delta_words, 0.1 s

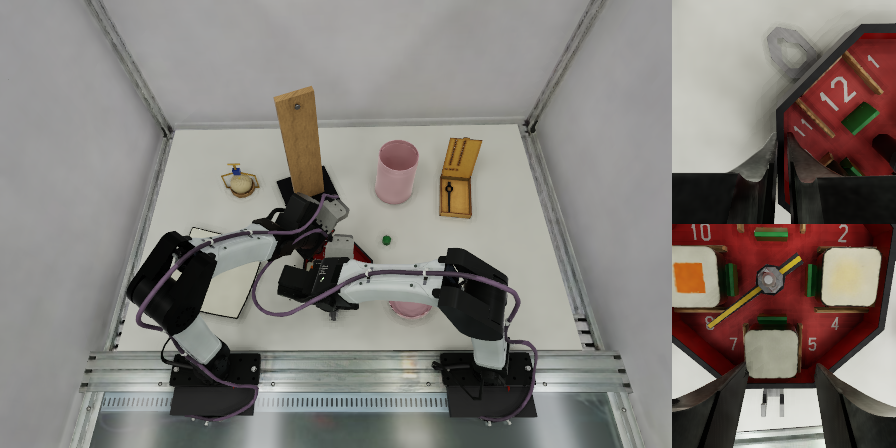R -24 897 320, 7 84 54, 99 -2 -10, 51. L -73 921 453, 44 82 37, 64 0 -77, 6. Camera 970, -3 87 49, 100 3 0

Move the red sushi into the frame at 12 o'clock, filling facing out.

R left 7 down 3 near 2 tipnear 1 ccw 1 tipleft 1 open 1 L right 0 tipaway 0 close 6
